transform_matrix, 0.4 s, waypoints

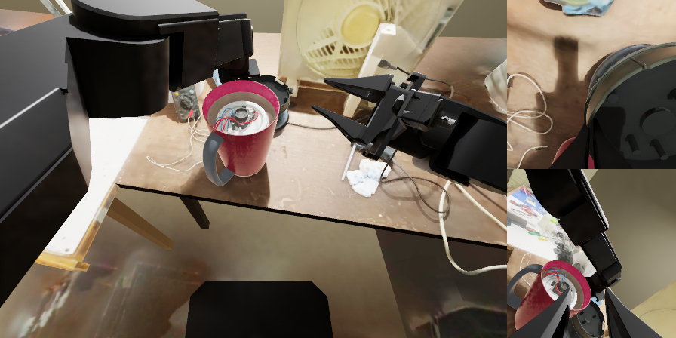R 455 -73 324, 52 86 0, 66 -40 64, 34. L 726 64 85, 0 -1 -100, 17 -99 1, 3. Base. Camera 217 24 534, 51 0 -86, 0 -100 0
right matrix: -0.552 0.655 0.516 0.455 0.332 -0.396 0.856 -0.073 0.765 0.644 0.001 0.324; gripper: 0.034
left matrix: 0.985 0.172 -0.003 0.726 0.172 -0.985 -0.010 0.064 -0.005 0.009 -1.000 0.085; gripper: 0.003
base: 0.000 0.000 0.000

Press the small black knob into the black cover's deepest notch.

right matrix: -0.552 0.654 0.517 0.455 0.332 -0.396 0.856 -0.073 0.765 0.645 0.002 0.324; gripper: 0.035
left matrix: 0.985 0.170 -0.004 0.723 0.170 -0.985 -0.011 0.064 -0.006 0.010 -1.000 0.076; gripper: 0.000
